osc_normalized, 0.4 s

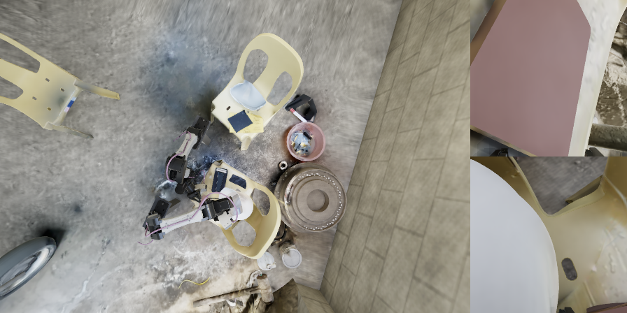R 372 -64 253, 47 -22 -86, -46 -89 -2, 7. L 183 -96 43, 74 -49 -46, 28 -41 87, 29. Camera 309 198 1494, -2 4 -100, 90 43 0

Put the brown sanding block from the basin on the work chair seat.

[-0.006, -0.067, -0.289, 0.192, 0.259, -0.326, 1.00, -0.179, 0.105, 0.064, 0.012, 0.005, 0.002, 0.31]
